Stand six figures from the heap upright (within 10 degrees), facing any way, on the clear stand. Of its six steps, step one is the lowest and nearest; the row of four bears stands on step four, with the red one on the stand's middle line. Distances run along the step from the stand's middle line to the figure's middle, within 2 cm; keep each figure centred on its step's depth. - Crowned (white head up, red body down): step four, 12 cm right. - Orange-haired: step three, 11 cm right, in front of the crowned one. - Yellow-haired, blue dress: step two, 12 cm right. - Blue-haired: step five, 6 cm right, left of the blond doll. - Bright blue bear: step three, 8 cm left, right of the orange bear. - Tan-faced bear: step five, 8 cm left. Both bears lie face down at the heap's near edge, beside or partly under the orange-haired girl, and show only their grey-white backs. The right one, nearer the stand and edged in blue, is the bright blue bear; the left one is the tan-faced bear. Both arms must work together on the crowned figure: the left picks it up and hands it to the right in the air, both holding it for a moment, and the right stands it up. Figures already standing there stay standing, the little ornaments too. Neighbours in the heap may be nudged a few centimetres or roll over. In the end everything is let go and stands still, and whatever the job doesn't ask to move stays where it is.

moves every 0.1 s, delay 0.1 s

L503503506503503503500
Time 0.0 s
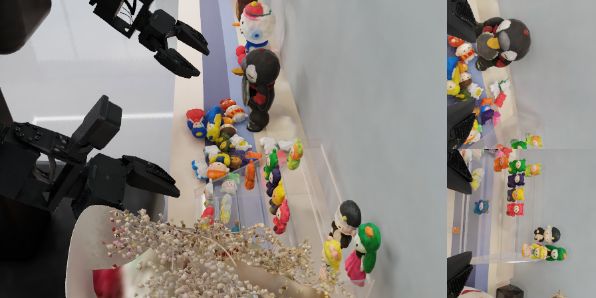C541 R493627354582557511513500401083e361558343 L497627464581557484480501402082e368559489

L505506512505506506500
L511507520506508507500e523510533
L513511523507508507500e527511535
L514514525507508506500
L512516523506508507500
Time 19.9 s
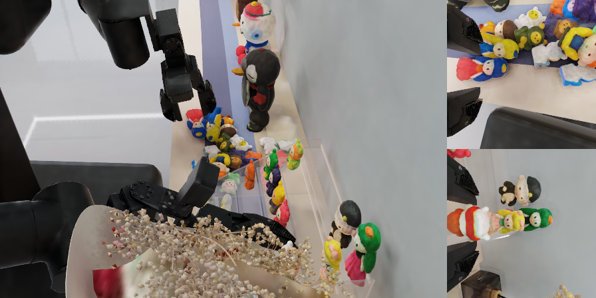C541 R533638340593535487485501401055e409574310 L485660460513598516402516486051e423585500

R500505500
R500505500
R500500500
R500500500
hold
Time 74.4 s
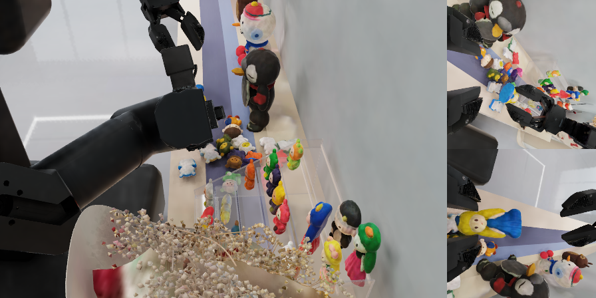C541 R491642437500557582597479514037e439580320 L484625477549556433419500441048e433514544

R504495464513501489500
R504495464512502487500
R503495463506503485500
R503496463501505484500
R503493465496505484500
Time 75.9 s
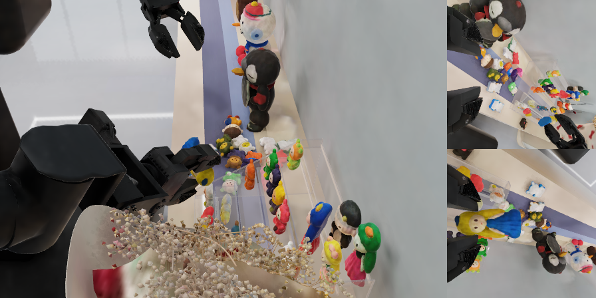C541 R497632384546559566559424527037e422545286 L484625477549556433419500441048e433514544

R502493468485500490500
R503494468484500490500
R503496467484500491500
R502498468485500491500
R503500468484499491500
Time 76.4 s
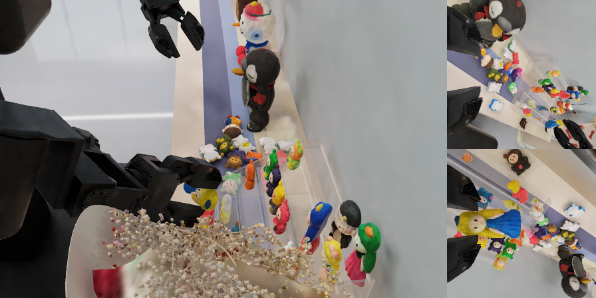C541 R499629366558566548545425549037e423533282 L484625477549556433419500441048e433514544

R503503470484499492500
R505503472484499492500
R505505474484500492500
R506507475483500492500
R505508479484499492500
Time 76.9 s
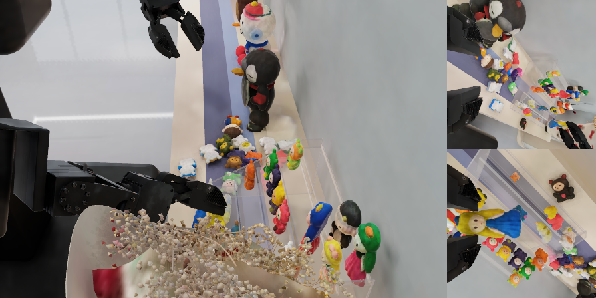C541 R503630352568567529532437571037e422532281 L484625477549556433419500441048e433514544

R505507480484499492500
R505507481483499492500
R504507482483498492500
R505508484484498492500
R505508485484498492500
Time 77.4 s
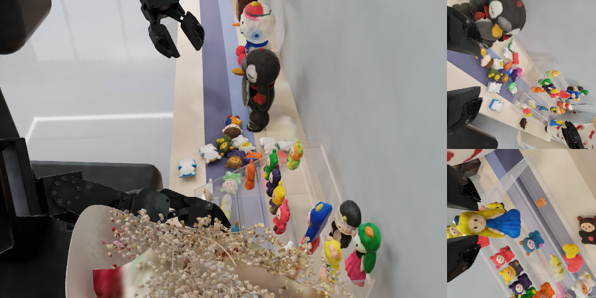C541 R506632343578562513520457588037e419539284 L484625477549556433419500441048e433514544

R505509489483498493500
R505510490483498493500
R506509494483497493500
R504510495484497494500
R503507497490498496500
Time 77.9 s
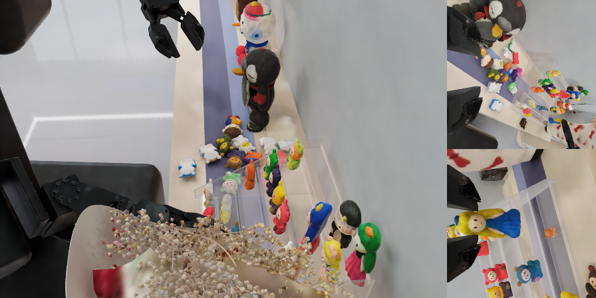C541 R508636339585552499511483598037e417549288 L484625477549556433419500441048e433514544

R502506497490498496500
R503506498487498495500
R502507499490499496500
R503506499496499499500
R503506499
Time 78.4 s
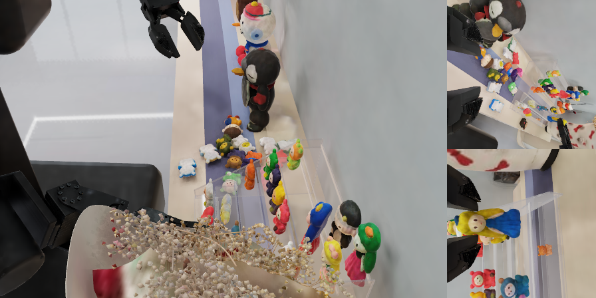C541 R509639338589545494507500600037e416555291 L484625477549556433419500441048e433514544

R502503500
R501502500
hold
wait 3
R500503500
R500506500501501500500
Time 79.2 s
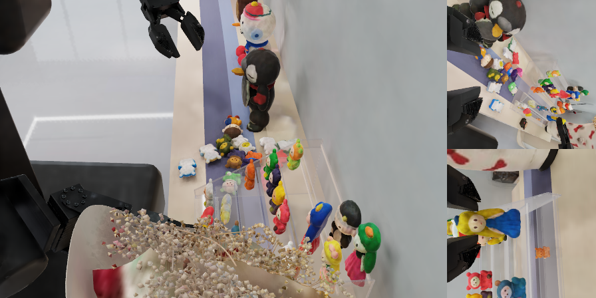C541 R510640338589545494507501600037e416556291 L484625477549556433419500441048e433514544

R500506500
R500505500
R501505500
R501505500
R501505500
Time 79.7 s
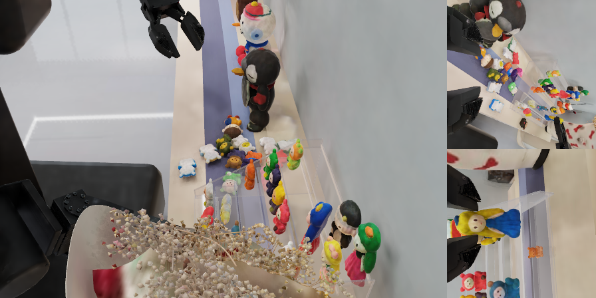C541 R510643338589545493508500600037e416558293 L484625477549556433419500441048e433514544

R500500500
R500500500
hold
hold
hold
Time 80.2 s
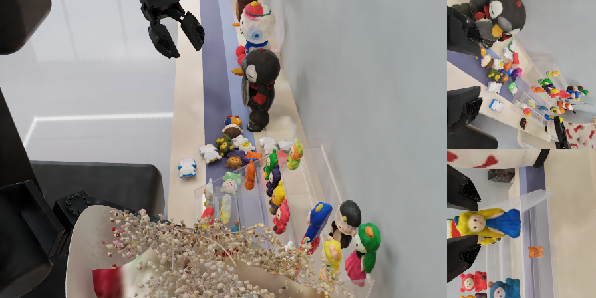C541 R511643338589545493508500600038e416558293 L484625477549556433419500441048e433514544

hold
R499500500500500500514
R499500500500500500513
R500500500500500500511
R500500500500500499505
hold
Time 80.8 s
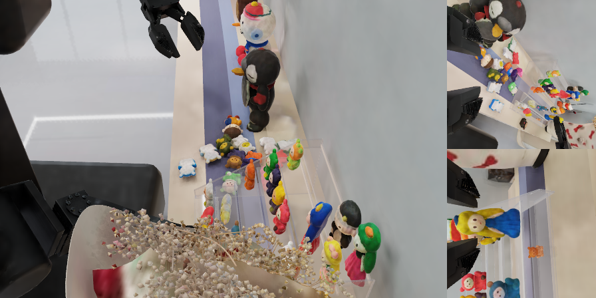C541 R511643338589545493507500600049e416558293 L484625477549556433419500441048e433514544

hold
hold
hold
R493495500
R487489501
R481487507502501503500
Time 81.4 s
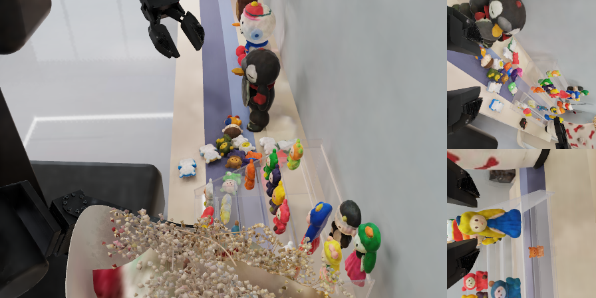C541 R509642338589544493508500600049e416558293 L484625477549556433419500441048e433514544

R478486514505502505500
R478491525509503509500
R479496531512505512500
R484498536513505512500
R487500537512505512500
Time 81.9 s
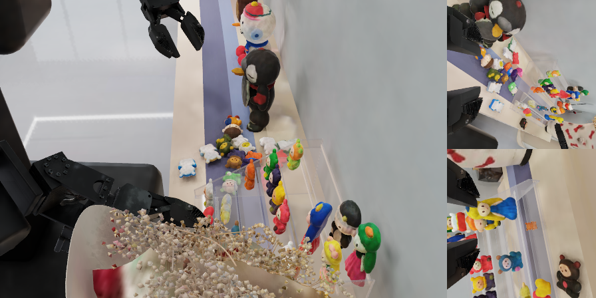C541 R499639347582558494515489598049e415554291 L484625477549556433419500441048e433514544

R490502538512506512500
R493502538512506512500
R494503538511506513500
R496503537511507512500
R498503537511508512500
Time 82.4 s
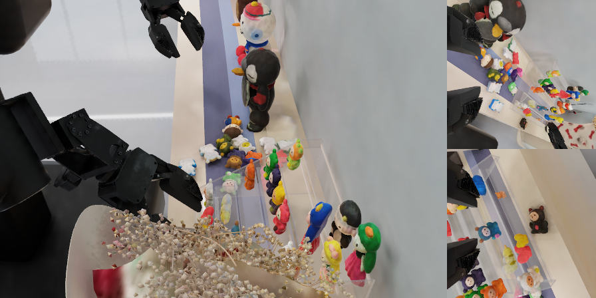C541 R493642365565576499531475592049e416561296 L484625477549556433419500441048e433514544

R497505536510508512500
R499504536510508511500
R498506535510509512500
R498507533509509512500
R499507533509510512500
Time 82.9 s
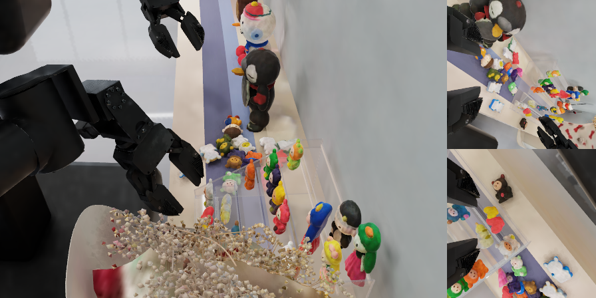C541 R489646384545589506551469580049e418574307 L484625477549556433419500441048e433514544

R499508531509510512500
R499508529509511511500
R498508525509511511500
R497508524509511511500
R499507520508512511500
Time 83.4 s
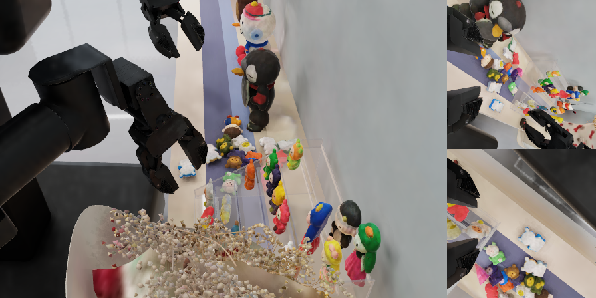C541 R487650400527595515571470564049e420583321 L484625477549556433419500441048e433514544

R499507519508512511500
R499507516508512511500
R498507514508513511500
R498507513509513511500
R498508512509513511500
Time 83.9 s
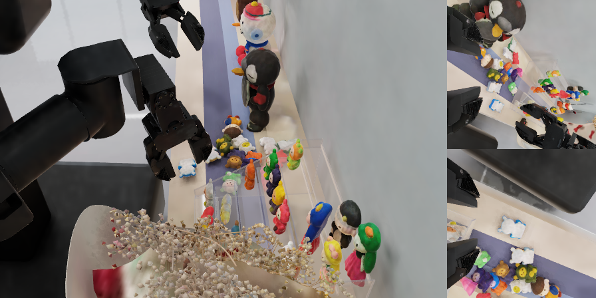C541 R485653410512596526588478542049e419587331 L484625477549556433419500441048e433514544

R499507509508513510500
R498506509508513510500
R498506508509513510500
R500506507509512509500
R501504503505508506500e502500501
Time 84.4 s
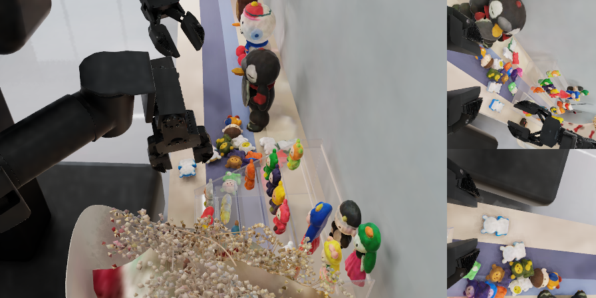C541 R483656416501592540598490519049e417589338 L484625477549556433419500441048e433514544

R500503502505508506500e503500499
R500503504506509507500
R500503502505508506500
R500503503502504502500
R500504504
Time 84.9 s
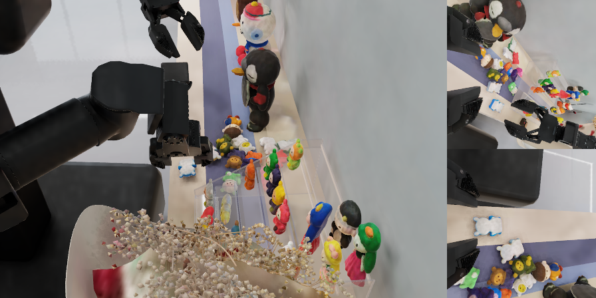C541 R483658418498587548600499506049e416589340 L484625477549556433419500441048e433514544

R499502503e506500496
Re506499494
R502500498
R501499501
R501499500
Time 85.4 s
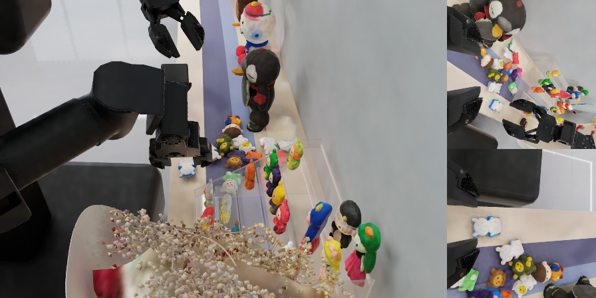C541 R482659419498588548600500505049e417589339 L484625477549556433419500441048e433514544

hold
R503506503
R505512506
R503516507
R502517507
R500517506e511500499
R500515506e512500497
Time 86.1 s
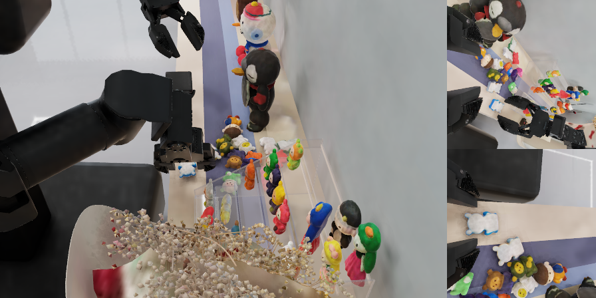C541 R484665422498587549600499504049e419590342 L484625477549556433419500441048e433514544

R501512501
R500509501
R500504502500500500494
R500501502500500500494
R500500501501500500488
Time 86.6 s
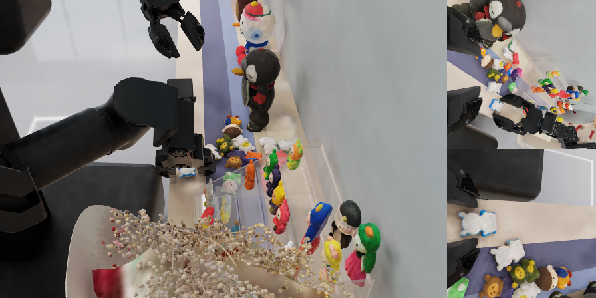C541 R484669423498588548600500505047e422590341 L484625477549556433419500441048e433514544

R500500500500500500488
R500501499500500500488
R500501498500501500488
R500501499500501500494
R500501498500500500494e504499496
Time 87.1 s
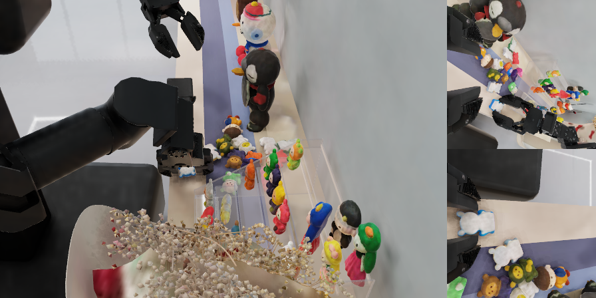C541 R484669424499587549600499504040e422590341 L484625477549556433419500441048e433514544

R499494498499500501494e505499494
R499487498499500500504
R498473501500494499500
R495466500500488500500
R497460500501483499500
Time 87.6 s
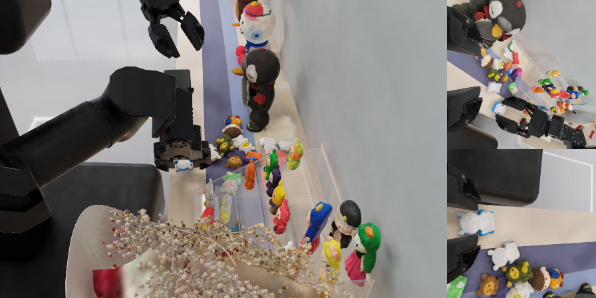C541 R482663423495588548600501510040e424589338 L484625477549556433419500441048e433514544

R497459500501481499500e529492481
R499475500500488499500e521494487
R503490501500496498500
hold
hold
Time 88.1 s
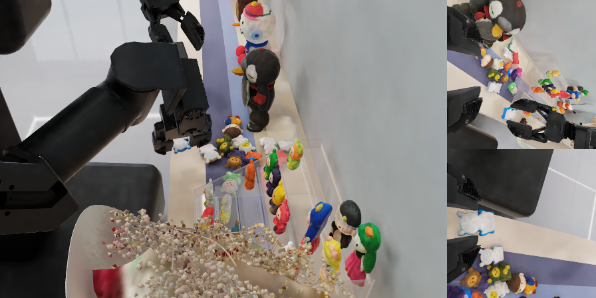C541 R481650423486587547596500528040e432587332 L484625477549556433419500441048e433514544

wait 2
R504496495502497493500
R508491491504493486500
R509489487504492483500
R510488487504493482500
R509489487504493482500
